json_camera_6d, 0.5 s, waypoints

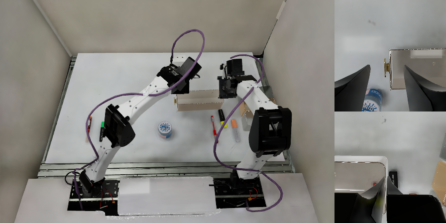R 267 -77 999, -5 -3 100, 100 -3 5, 2. L 41 -106 941, -2 -21 98, 100 -1 2, 51. Camera 929, 0 -50 -86
{"right": {"position": [0.267, -0.077, 0.999], "rotation": [-0.032, -0.999, -0.032, 0.998, -0.033, 0.046], "gripper": 0.002}, "left": {"position": [0.041, -0.106, 0.941], "rotation": [-0.008, -0.978, -0.208, 1.000, -0.012, 0.018], "gripper": 0.051}}

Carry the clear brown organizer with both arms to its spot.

{"right": {"position": [0.268, -0.089, 1.005], "rotation": [-0.011, -0.998, -0.069, 0.999, -0.014, 0.052], "gripper": 0.000}, "left": {"position": [0.043, -0.105, 0.940], "rotation": [-0.008, -0.978, -0.209, 1.000, -0.012, 0.018], "gripper": 0.052}}
